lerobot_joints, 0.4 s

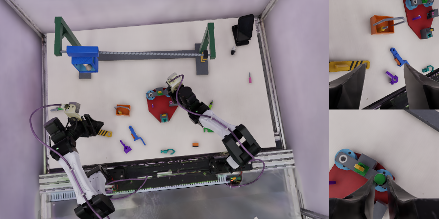R joints 33 98 50 19 0 0, 382 -48 95, 72 49 -49, 55 -83 -2, 19. L joints 26 60 50 -50 46 14, 240 292 184, 62 -50 -61, -20 -85 49, 57. Camera 40 21 1391, 19 -3 -98, -10 -99 1
{"right_j1.pos": 33.3, "right_j2.pos": 98.1, "right_j3.pos": 49.7, "right_j4.pos": 19.1, "right_j5.pos": 0.0, "right_j6.pos": 0.5, "right_grip.pos": 22, "left_j1.pos": 26.3, "left_j2.pos": 60.1, "left_j3.pos": 50.0, "left_j4.pos": -50.0, "left_j5.pos": 45.9, "left_j6.pos": 13.6, "left_grip.pos": 66}

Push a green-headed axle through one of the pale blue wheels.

{"right_j1.pos": 33.1, "right_j2.pos": 99.4, "right_j3.pos": 49.9, "right_j4.pos": 18.7, "right_j5.pos": -0.7, "right_j6.pos": 0.3, "right_grip.pos": 0, "left_j1.pos": 26.3, "left_j2.pos": 60.1, "left_j3.pos": 50.0, "left_j4.pos": -50.0, "left_j5.pos": 45.9, "left_j6.pos": 13.6, "left_grip.pos": 66}
